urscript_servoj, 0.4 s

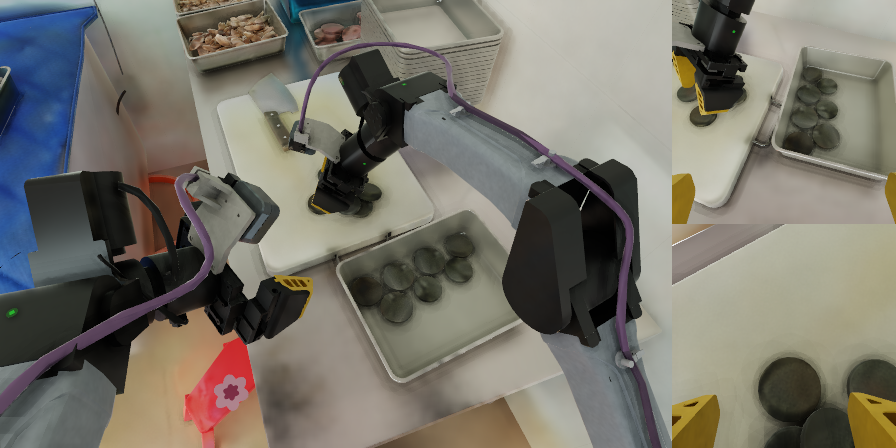R joints 30 144 133 -53 -26 -45, 469 121 85, 13 57 -81, 98 -17 3, 61. L joints 14 54 46 -42 51 42, 254 158 218, 57 -67 -48, -75 -66 2, 93. Camera 27 81 593, 58 3 -81, 3 -100 -1
servoj([0.5174, 2.5065, 2.3152, -0.9272, -0.4516, -0.7862]) # right
rq_move(87) # right
servoj([0.2369, 0.9427, 0.8041, -0.7372, 0.8973, 0.7266]) # left
rq_move(0) # left

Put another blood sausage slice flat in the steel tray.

servoj([0.5173, 2.5819, 2.3044, -0.8502, -0.4624, -0.7827]) # right
rq_move(84) # right
